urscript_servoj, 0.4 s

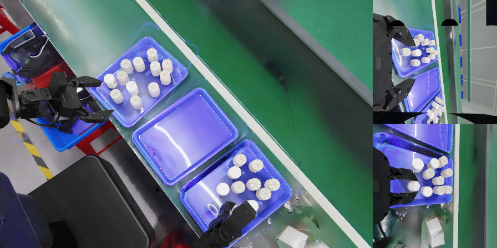R joints -15 -46 8 -106 -85 68 -40, 499 -325 50, 50 4 -87, 9 -100 1, 36. L joints 30 14 18 -162 31 71 4, 369 223 150, 80 -15 -59, -17 -99 2, 108. Camera 374 -209 1021, 16 23 -96, 82 -58 0
servoj([-0.2564, -0.8054, 0.1440, -1.8415, -1.4811, 1.1935, -0.7018]) # right
rq_move(170) # right
servoj([0.5280, 0.2515, 0.3075, -2.8205, 0.5416, 1.2473, 0.0689]) # left
rq_move(0) # left

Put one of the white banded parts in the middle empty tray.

servoj([-0.3311, -0.8508, 0.1272, -1.8629, -1.7348, 1.2441, -0.8951]) # right
rq_move(255) # right
